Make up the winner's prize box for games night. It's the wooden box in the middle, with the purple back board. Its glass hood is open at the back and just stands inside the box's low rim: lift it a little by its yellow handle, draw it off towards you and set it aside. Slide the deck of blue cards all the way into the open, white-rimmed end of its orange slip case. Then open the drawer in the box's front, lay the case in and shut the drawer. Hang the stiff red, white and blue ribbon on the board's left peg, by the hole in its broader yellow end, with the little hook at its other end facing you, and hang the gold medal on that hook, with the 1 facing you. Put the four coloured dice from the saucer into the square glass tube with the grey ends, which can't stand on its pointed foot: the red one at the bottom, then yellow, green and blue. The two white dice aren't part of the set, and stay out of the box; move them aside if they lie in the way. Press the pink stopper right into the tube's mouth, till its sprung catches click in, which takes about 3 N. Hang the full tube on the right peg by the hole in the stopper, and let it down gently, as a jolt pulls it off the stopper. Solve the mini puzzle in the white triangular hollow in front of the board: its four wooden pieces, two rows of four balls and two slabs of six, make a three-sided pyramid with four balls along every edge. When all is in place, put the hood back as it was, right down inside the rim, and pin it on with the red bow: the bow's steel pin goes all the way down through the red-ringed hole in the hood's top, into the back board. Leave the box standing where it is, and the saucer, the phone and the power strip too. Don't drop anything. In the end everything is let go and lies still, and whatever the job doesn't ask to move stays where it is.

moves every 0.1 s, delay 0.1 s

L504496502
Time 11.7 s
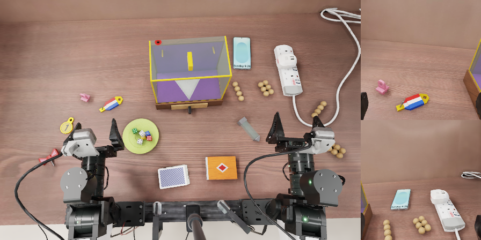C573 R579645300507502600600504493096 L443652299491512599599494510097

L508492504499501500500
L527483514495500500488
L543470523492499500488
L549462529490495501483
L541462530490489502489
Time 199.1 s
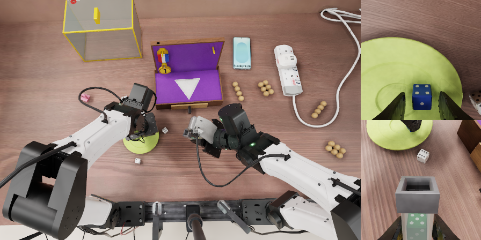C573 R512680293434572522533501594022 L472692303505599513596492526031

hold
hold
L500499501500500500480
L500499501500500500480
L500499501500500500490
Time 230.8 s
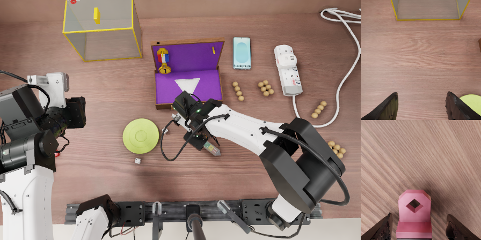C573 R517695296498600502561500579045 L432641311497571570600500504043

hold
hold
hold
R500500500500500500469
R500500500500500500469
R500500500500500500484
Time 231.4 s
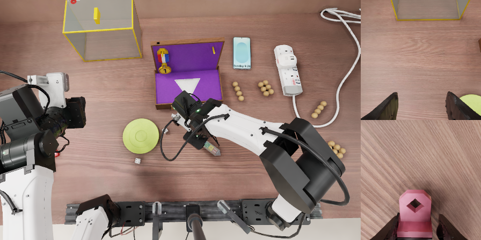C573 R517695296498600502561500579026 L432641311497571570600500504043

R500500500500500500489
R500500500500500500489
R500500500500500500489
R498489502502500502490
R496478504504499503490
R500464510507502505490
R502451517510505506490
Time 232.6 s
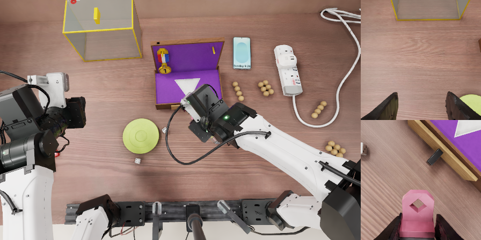C573 R518672307477589540574489567026 L432641311497571570600500504043

R527475533534524515490
R529476532534524515490
R531477531533524515490
R532487530530524513490
R533496529526524511490
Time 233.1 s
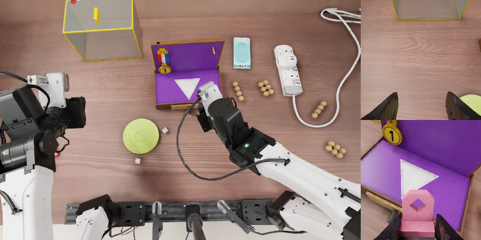C573 R521660322471547583591487539026 L432641311497571570600500504043

R534493535527525511490
R535486539528526512490
R530480542524521511490
R523482542518516507490
R511489537510510503490
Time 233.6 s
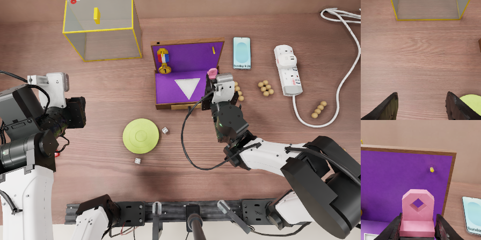C573 R528653339489507599599499511026 L432641311497571570600500504043

R502495530505505500490
R503499517502503499490
R505497509502502499490
R506494504503502499490
R506493503503502499490
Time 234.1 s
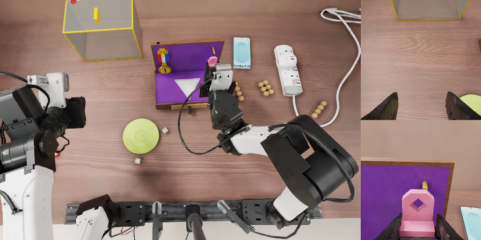C573 R527654346492505600600499508026 L432641311497571570600500504043

R505493503503502499490
R506492503503502499490
R505494503
R504496502
R502498501
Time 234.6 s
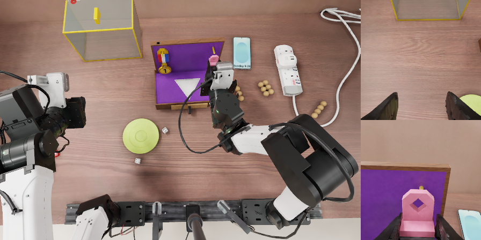C573 R528652347493502600600498507026 L432641311497571570600500504043

hold
hold
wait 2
R501500503
R501501506
R501501507
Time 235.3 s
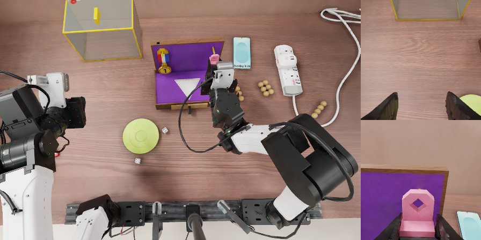C573 R528652348494502600600498506026 L432641311497571570600500504043

R500502505
R498502503
R498502502
R497502501
R497502500
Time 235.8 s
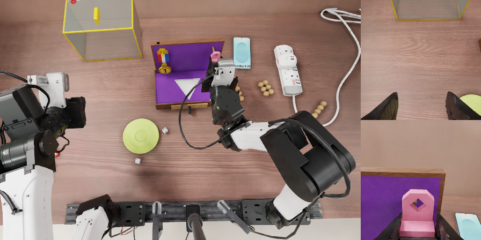C573 R529652349495501600600498505026 L432641311497571570600500504043

R497502500
R497502499
R497501499
R498501500
R498501500
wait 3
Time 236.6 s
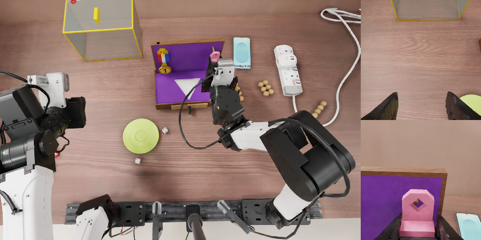C573 R529652349494502600600498506026 L432641311497571570600500504043

hold
R498502500499500501490
R496502501
R496501501
R497501500
hold
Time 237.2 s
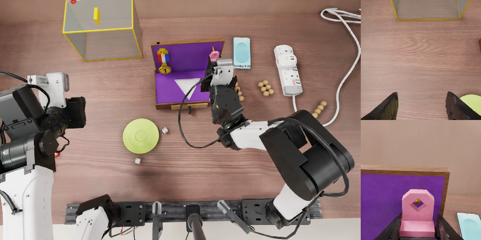C573 R528653350494502600600498506026 L432641311497571570600500504043

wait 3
R500501502
R501501505
R501501504
R500500502
hold
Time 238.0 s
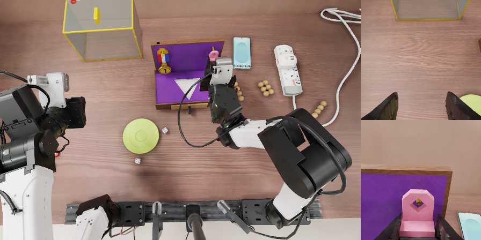C573 R528653351494503600600498506026 L432641311497571570600500504043

hold
R500501504
R500503506
R500503506
R501503507
R501504507
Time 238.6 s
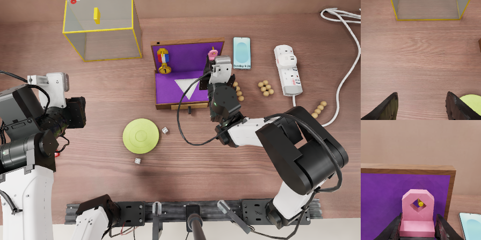C573 R527654352494503600600499506026 L432641311497571570600500504043

R501506507
R500505505
R500503502
R499502500
hold
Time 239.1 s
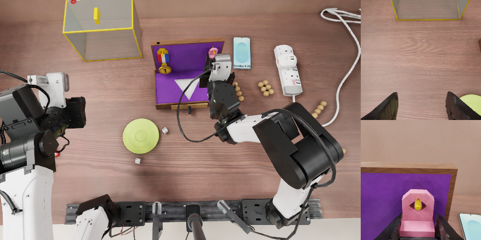C573 R528655354495503600600499505026 L432641311497571570600500504043

hold
hold
hold
hold
hold
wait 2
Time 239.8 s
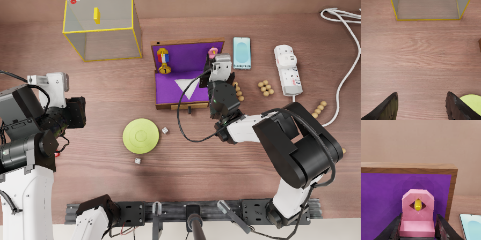C573 R528655355494502600600499506026 L432641311497571570600500504043

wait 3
R500502500500499499531
R500502499500499499531
R501502500500500499519
R503502500
R504502500
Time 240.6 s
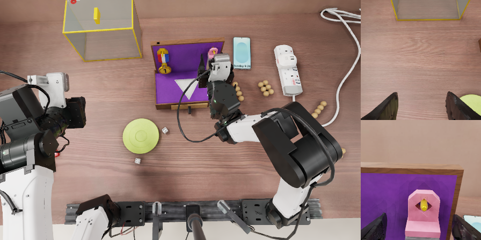C573 R527655355492502600600499508055 L432641311497571570600500504043

R504501500
R504501500
R503501500
R503501500
R503501499
R503501499
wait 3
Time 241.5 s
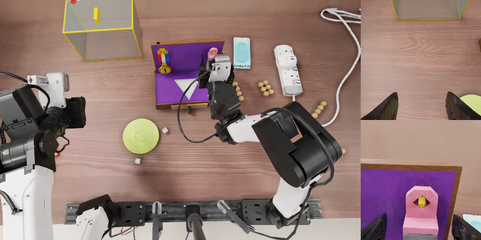C573 R527656354493502600600498507055 L432641311497571570600500504043

hold
R499497491
R497494482500499501500
R497498479500499500500
R495494480501499501500
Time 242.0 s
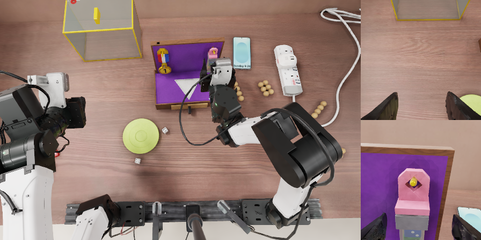C573 R529659351494506600600497506055 L432641311497571570600500504043

R494494483
R495495486501499501500
R495492490
R495489490503499502500
R495486490504499503500
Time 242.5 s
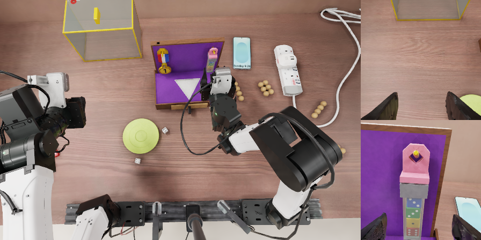C573 R530662346495507600600496506055 L432641311497571570600500504043

R495487489504499503500
R495486489504499503500
R495486490504499503500
R495486493504499503500
R494486495503498503500
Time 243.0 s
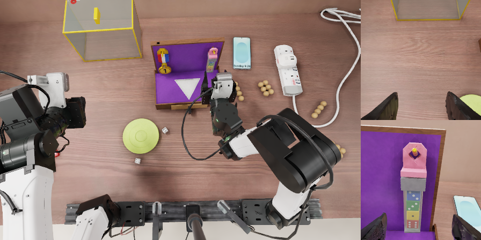C573 R530662343495505600600496505055 L432641311497571570600500504043

R494487497503498502500
R493487497503498502500
R493488497503498502500
R493488497503498502500
R495490498502498502500
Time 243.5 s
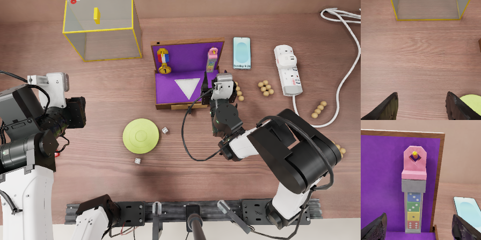C573 R529660342494504600600497506055 L432641311497571570600500504043

R497493499
R498497499
R498500500
R498501500
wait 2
R499500496
R500499493
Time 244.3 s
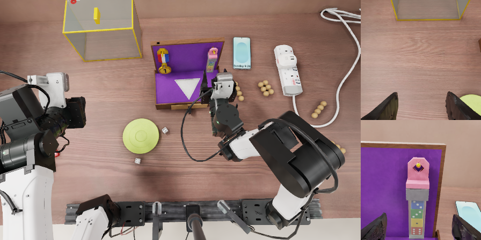C573 R529658342494502600600498506055 L432641311497571570600500504043

R502497476
R503495460
R508497460494506504500
R514501470489512507500
R522497492484521517507
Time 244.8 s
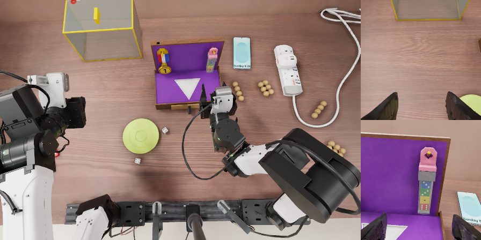C573 R528659328492512599600496508055 L432641311497571570600500504043

R527491508483528525507
R524485516483532532508
R519484517483534537505
R521501514479537537507
R520514514476540536505
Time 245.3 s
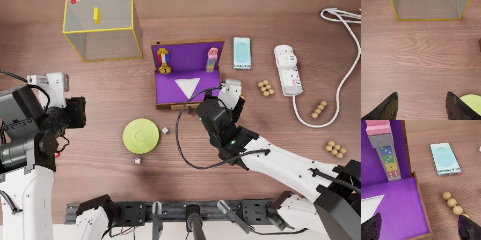C573 R538664326520553582596507472068 L432641311497571570600500504043

R515518514476538536508
R512521512476536535506
R509519510477534533508
R507518510476532530506
R507520509475530528508
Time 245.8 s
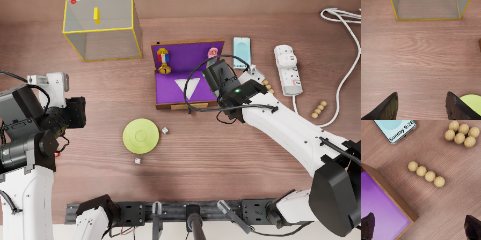C573 R547670327526587542567515427080 L432641311497571570600500504043

R507521509475529527506
R508521511476526525508
R508521514478524523506
R512529526482518518509
R516537537485513513506
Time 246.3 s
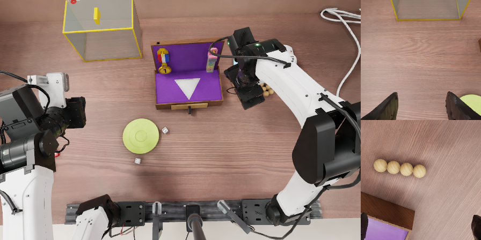C573 R553676331507600505536502407093 L432641311497571570600500504043

R511538532492507509500
R505535521499502506500
R500520511501500503500
R501514503
R503513499497500500500
